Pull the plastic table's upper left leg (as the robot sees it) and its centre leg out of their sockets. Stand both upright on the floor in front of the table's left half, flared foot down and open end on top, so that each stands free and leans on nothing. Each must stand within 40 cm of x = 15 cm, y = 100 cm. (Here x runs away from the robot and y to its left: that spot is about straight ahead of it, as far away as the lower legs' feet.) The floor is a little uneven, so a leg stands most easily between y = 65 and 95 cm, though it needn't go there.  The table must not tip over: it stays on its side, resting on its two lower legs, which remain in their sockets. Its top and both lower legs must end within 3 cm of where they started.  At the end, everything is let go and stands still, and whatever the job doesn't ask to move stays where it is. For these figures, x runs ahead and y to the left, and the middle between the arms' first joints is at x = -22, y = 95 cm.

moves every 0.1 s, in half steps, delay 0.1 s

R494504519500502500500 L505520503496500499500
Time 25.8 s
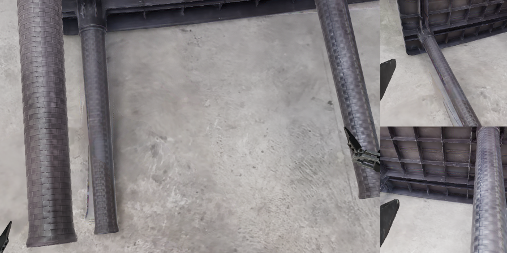C570 R590725339465527590593499536102e618735187 L401728292529528592595500470102e440735162

R489508539500504500500 L509540506493498496500
R480512563498506500500e551498565 L516568510487496493500
R476516581497510497500e563496586 L522584511481496492500e500480480
R464520599495510497500 L532604513478498489500e496476479
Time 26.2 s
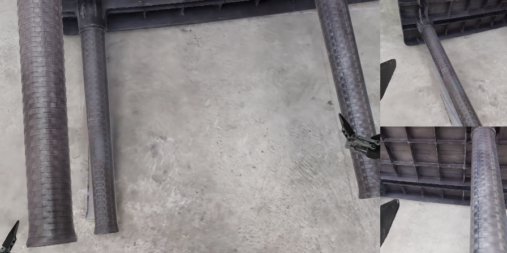C570 R588727348470528591595499531102e622736196 L403738294527533590596496472102e441735162

R455520609494512499500 L538618513476498489500
R456514617491516496500e536510664 L538626514476496487500
R458514618489518494500e559466677 L536622514476494487500
R469510612484516488500 L536622514476494489500e487500503
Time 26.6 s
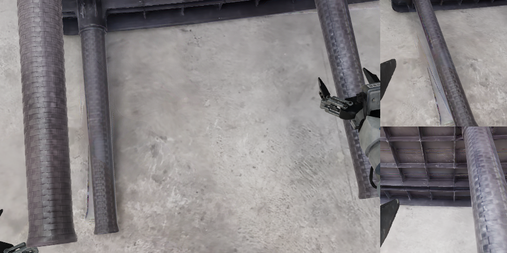C570 R580731373484535592598498518102e631736229 L410764297528547584596483478102e441733160

R472510607480516489500 L538622513476496489500e482500506
R487496597474516486500e538384682 L541624509476496489500
R495494587471514483500e528358670 L536624512476494489500
R529484564469512481500 L538622513476494489500e485520530
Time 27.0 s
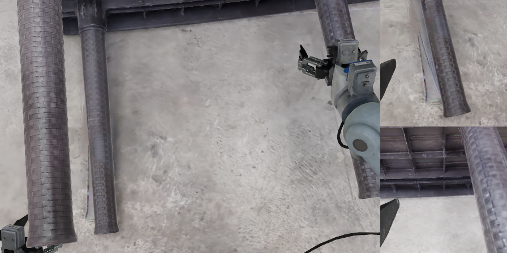C570 R576733391496553585599494508102e639716261 L417789299528558576595473486102e439736163

R542486542465508484500 L538622513476496489500e481520531
R564488516466506488500e528318547 L541622509476496489500
R574492498469504491500 L539624511475494490500
R574514481470500495500 L535608510477494491500
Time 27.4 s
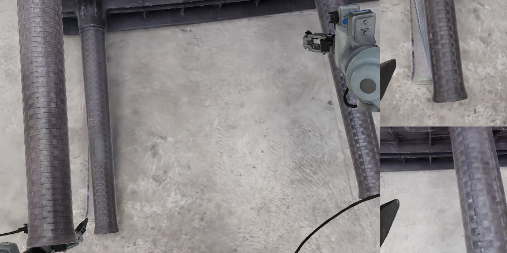C570 R582732394501571571599490508102e643688276 L423810301530568568594465494102e437740169

R561528473472496498500 L533592509481496492500e486520538
R556536469476498499500 L521570507487496495500e478508526
R547536472480498500500 L518554502489498495500
R529534478484498500500 L510528500495498497500
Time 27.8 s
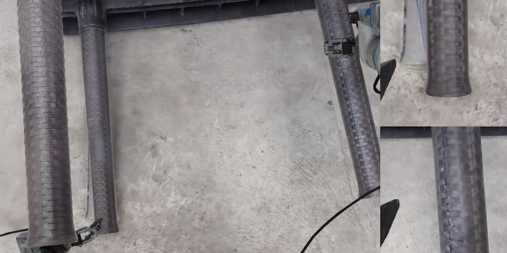C570 R592739389499583556599492513102e645663274 L429827302531574560592461501102e436744176

R522528484486498499500e482444506 L502508502
R512514492492500500500e487464505 Le482490498
R508502500 Le480490498
L501502496
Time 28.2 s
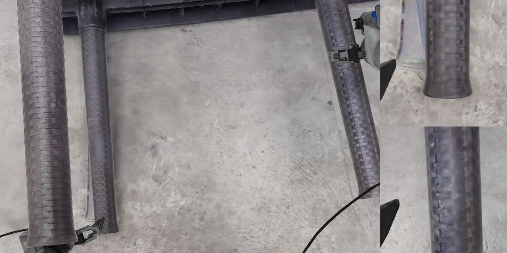C570 R595743386498587549599494514102e642654274 L429829303531574560591460503102e434744177

L503502497
hold
hold
hold
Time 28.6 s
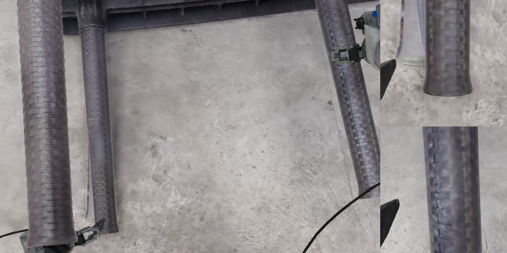C570 R595743386498587549599494514102e642654274 L430829302531574559591460503102e434744177

hold
hold
hold
R500520510 L506520520
R500542520 L512540538500502500500
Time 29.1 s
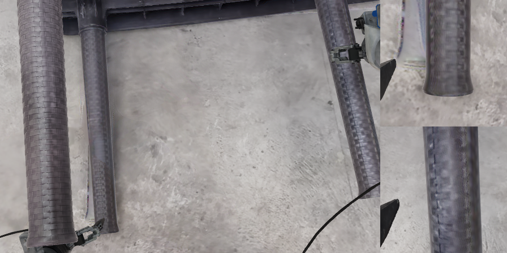C570 R595743386498587549599494514102e642654275 L430830303531574559592460503102e433744178

R504568528 L521560554e485526560
R507580532500502498500e467502546 L525572561e486528571
R507574532e465500546 L525570553
R508564526 L523560544
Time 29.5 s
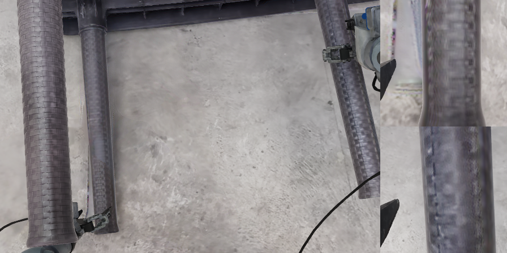C570 R594755393498587550599494514102e637655282 L434841314531574559592460502102e432749188

R508544520 L516544530
R507532514 L514530521
R504518509498500500460e482490515 L506518511500502500460e488500518
R503510503498500500460e483482513 L505510507500502500460e483496511
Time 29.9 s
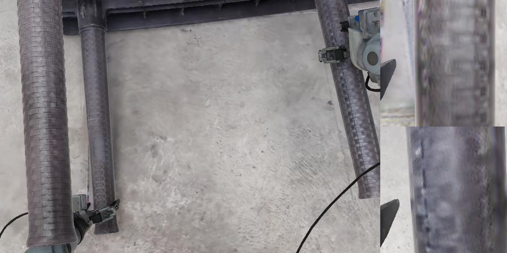C570 R595763396498587550599494514097e633656287 L437848319532574559591459501097e433752195

R504500501500500498460 L498504502500500502460
R504500501500502498460 L502500502500500500460
R500500500500500500460 L502500500500500500460
R502500500500500500460 L502500500500500500460
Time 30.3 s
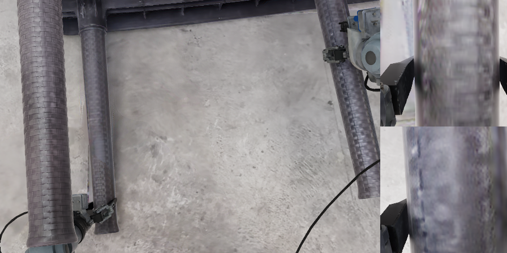C570 R595764397499587549599494513072e631654289 L437849320532574559592460501067e431752196

R502500500500500500460 L502500500500500500460
hold
hold
R502498498502502492490
R505498497503502484490
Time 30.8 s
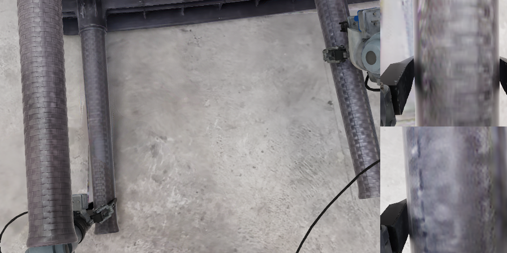C570 R595764397500587549599493513072e631654289 L437849320532574559592460501067e431752196

R508498493502504480490
R506498489503504478490
R507498485503504476490e472476516
R508500483503504478490e472476516
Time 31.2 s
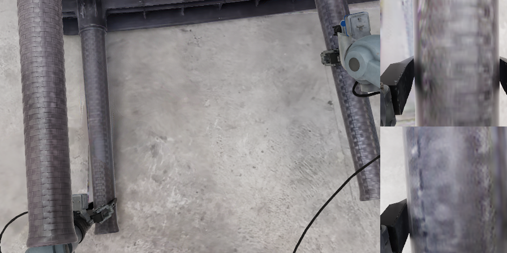C570 R596764395513585551597479510072e628653291 L437849320532574559592460501067e431752196

R509500479502502480490
R509500477504502482490
R507502469503502484490
R507502461503502484490
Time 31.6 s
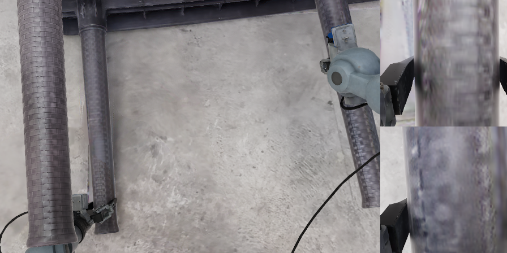C570 R598764391526581552593465508072e624650293 L437849320531574559592460501067e431752196

R508504446503502486490
R507506438502500490490
R510510428
R511510424
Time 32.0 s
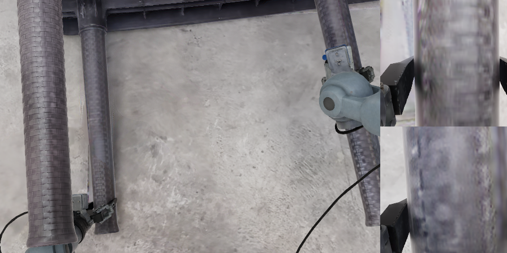C570 R601766380533578553590457506072e626650292 L437849320531574559592460501067e431752196

R507510432
R503506441e536518469
R501502459e530518476
R498502471
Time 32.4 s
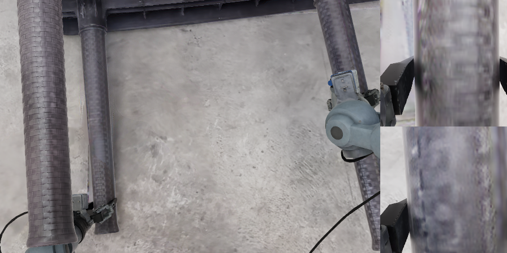C570 R603768366534578553590457506072e633651286 L437849320531574559592460501067e431752196

R496498489
hold
R499494504
R499494504
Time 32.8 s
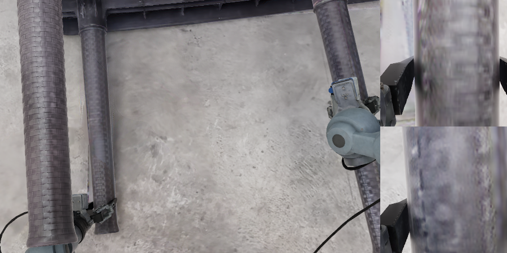C570 R603769364533578553590457506072e635652284 L437849320531574559592460501067e431752196

R499498504
R500498502
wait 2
R487502493505498503490
R475506484511494506490
R455514470516490510490
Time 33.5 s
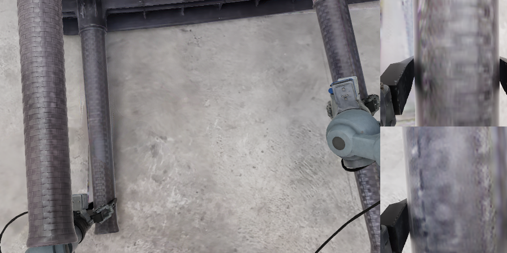C570 R601767365531576557591458506072e635653284 L437849320531574559592460501067e431752196

R443518463520488513490
R425514467523484515490
R419512476527484518490e513550499
R415506494528482521490e507556506
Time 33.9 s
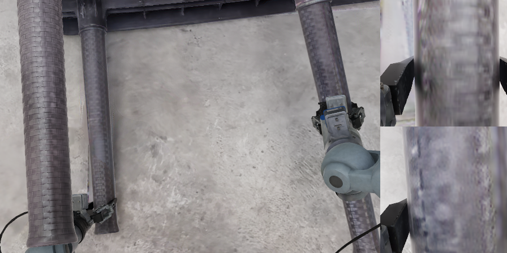C570 R589768361519566572594465507072e637658283 L437849320531574559592460501067e431752196

R414504508528482523490
R414496526528482523490
R415494532528480521490
R422486538528480521490e490548518
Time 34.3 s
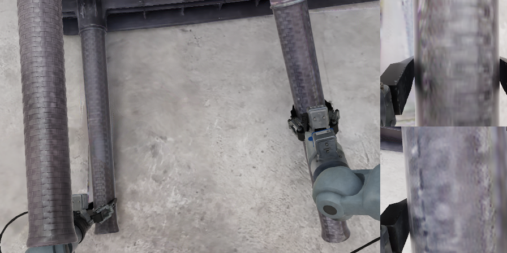C570 R571767365499550587597478514072e637667286 L437849320531574559592460501067e431752196

R426484539526480522490e496552509
R438476538525480524490
R445472537528480523490
R452472530526478522490
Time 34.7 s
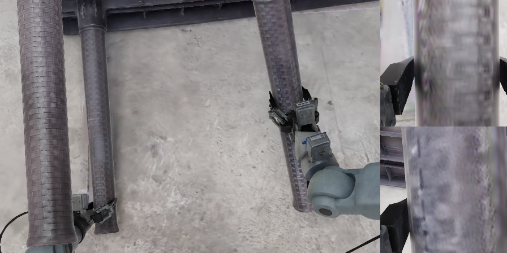C570 R555760374477527593596491527072e636676288 L437849320531574559592460501067e431752196

R458472525526476522490e517556477
R469472522526476520490e524562466
R481476520524478520490
R482482515525476518490
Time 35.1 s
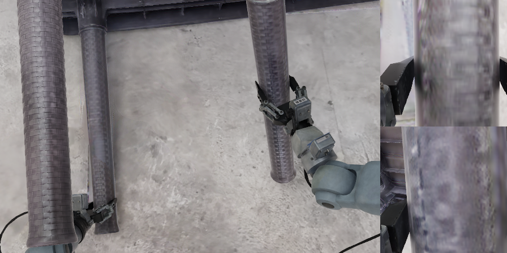C570 R547754378457505590590499543072e638688283 L437849320531574559592460501067e431752196

R481486510525474518490e530622419
R498500508522480519490e523648396
R510506510520484519490e499652395
R513518507521484517490e470662393
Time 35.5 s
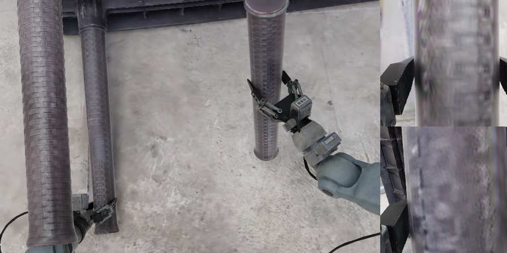C570 R541752378443487581582501558071e639706272 L437849320531574559592460501067e431752196

R514528503521486517490e439668396
R518544502517490516490e414660407
R524554503513494513490e394640423
R525550508508500510490
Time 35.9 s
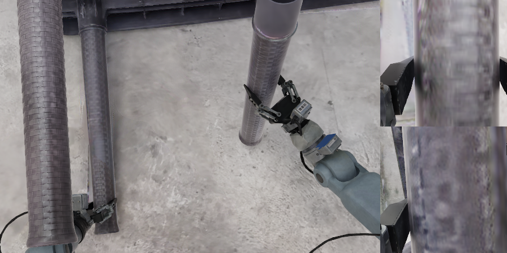C570 R539758376434469568572499569071e627736255 L437849320531574559592460501067e431752196

R523536509505502507490
R513516505
R508504502
R504496499
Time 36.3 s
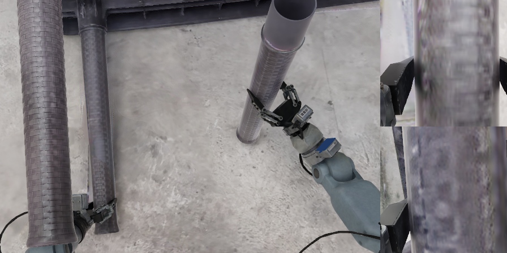C570 R542763378435466568573500569072e617746251 L437849320531574559592460501067e431752196

R498496498
R498496498
R498496498
R500496498
hold
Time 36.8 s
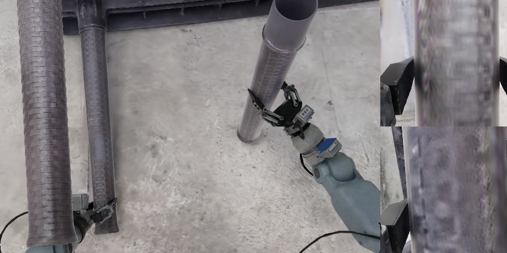C570 R542763378436466568573500568072e617746251 L437849320531574559592460501067e431752196

hold
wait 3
R500506500
R500512500498500500490
R500514500
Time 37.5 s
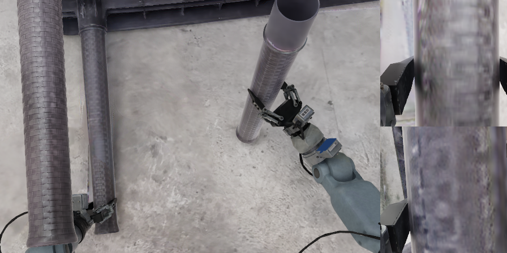C570 R542763377436465568573501569072e616747250 L437849320531574559592460501067e431752196

R502516500e474520480
R502518502497500497490e466526476
R505514503
R507512504
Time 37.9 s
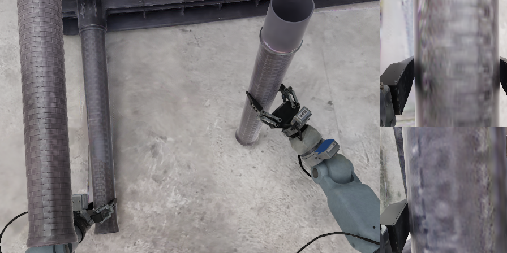C570 R542765377435467568572501569072e612750248 L437849320531574559592460501067e431752196

R502516500e471518492
R500518500e461522489
R505518503
R507514504
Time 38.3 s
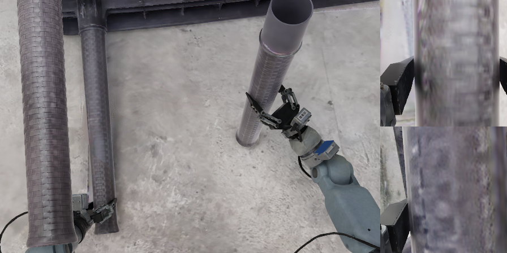C570 R542767377435467569572501569072e607753246 L437849320531574559592460501067e431752196

R502514502
R502516502e464516494
R502522502e457520492
R507526504
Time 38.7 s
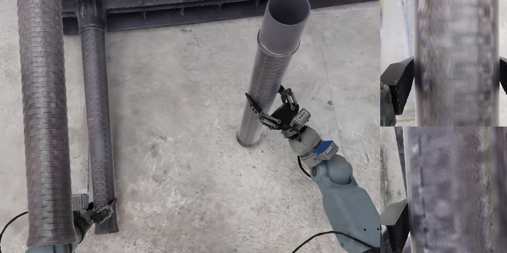C570 R541768377435466568572500569072e604754246 L437849320531574559592460501067e431752196

R506534501
R500500500500500500490
hold
hold
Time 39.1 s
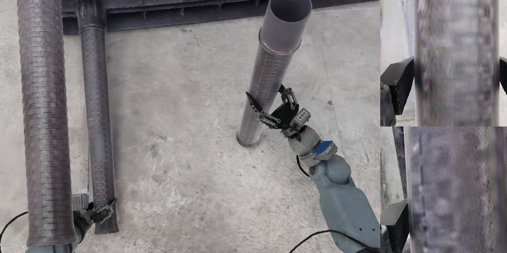C570 R542768378436464568573500569072e600756246 L437849320531574559592460501067e431752196

hold
hold
R500504500500500500531
R500504500500500500531
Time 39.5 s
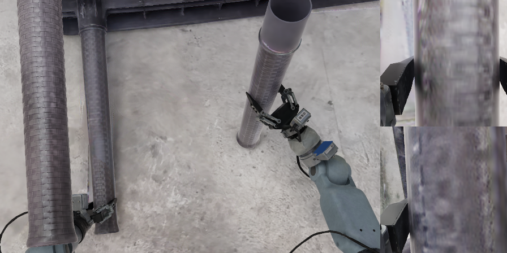C570 R542768378436464568573500569073e600756245 L437849320531574559592460501067e431752196

R500504500500500500528
R498506500500500500511e484506499
R498504500e484506499
hold
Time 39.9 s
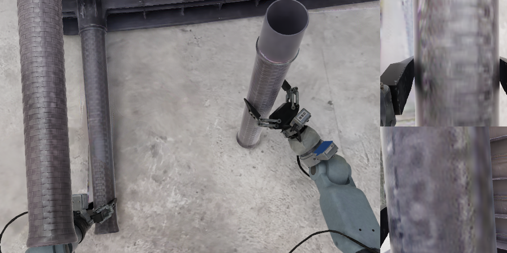C570 R542768378436464568573500569101e600756245 L437849320531574559592460501067e431752196

R500506498
R500504498
hold
hold
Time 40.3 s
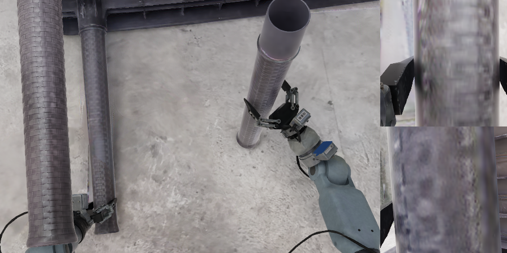C570 R542768378436464568573500568101e599756245 L437849320531574559592460501067e431752196

hold
hold
hold
hold
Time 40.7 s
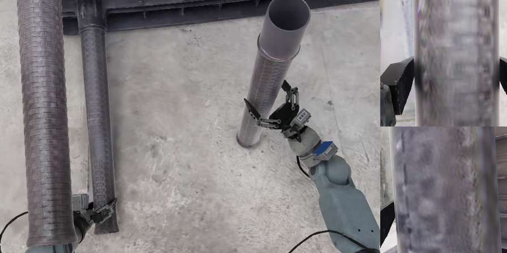C570 R542768378436464568573500569101e599756245 L437849320531574559592460501067e431752196

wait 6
R508500481
R518500463
R545502442
R564498432e512502427
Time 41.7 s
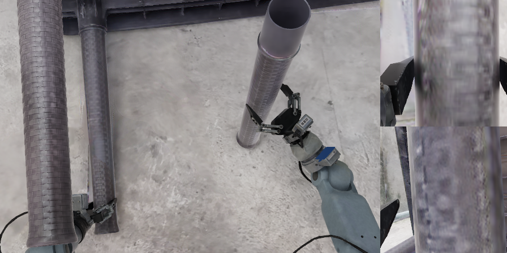C570 R544768373436464568573500569101e601756239 L437849320531574559592460501067e431752196

R569482411491498502500e520496390
R565462400480500506500
R539432390476496507500
R512412392476492509500
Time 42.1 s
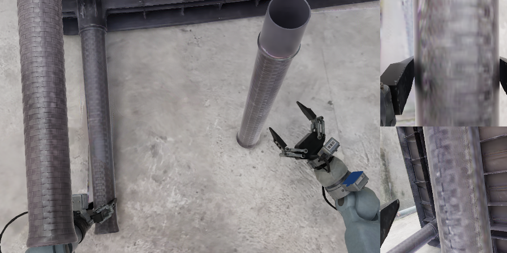C570 R557765355436470571572509569101e607753218 L437849320531574559592460501067e431752196

R478396403473488510500e540440382
R461388416471488512500e533438399
R442376438472488514500
R429378452471486512500
